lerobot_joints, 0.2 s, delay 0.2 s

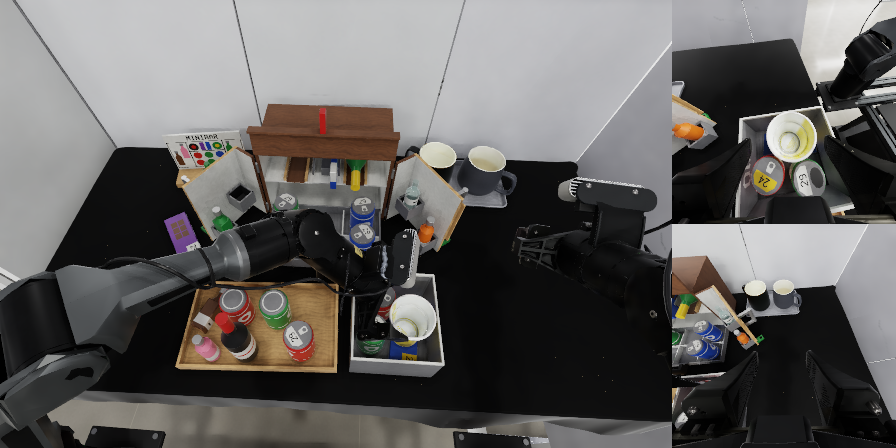R joints -5 57 -52 -2 45 3, 283 -340 235, 72 -7 -69, -12 -99 -2, 61. L joints -53 113 -90 -41 48 71, 226 -148 125, -13 -67 -73, -98 19 0, 94. Camera 21 -49 638, 57 1 -82, 2 -100 0
{"right_j1.pos": -5.3, "right_j2.pos": 56.8, "right_j3.pos": -51.9, "right_j4.pos": -2.2, "right_j5.pos": 44.9, "right_j6.pos": 3.1, "right_grip.pos": 62, "left_j1.pos": -53.5, "left_j2.pos": 113.0, "left_j3.pos": -90.2, "left_j4.pos": -40.8, "left_j5.pos": 47.8, "left_j6.pos": 71.5, "left_grip.pos": 95}

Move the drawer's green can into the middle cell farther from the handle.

{"right_j1.pos": -5.3, "right_j2.pos": 56.8, "right_j3.pos": -51.9, "right_j4.pos": -2.2, "right_j5.pos": 44.9, "right_j6.pos": 3.1, "right_grip.pos": 62, "left_j1.pos": -50.9, "left_j2.pos": 106.7, "left_j3.pos": -87.1, "left_j4.pos": -26.7, "left_j5.pos": 47.2, "left_j6.pos": 49.1, "left_grip.pos": 90}
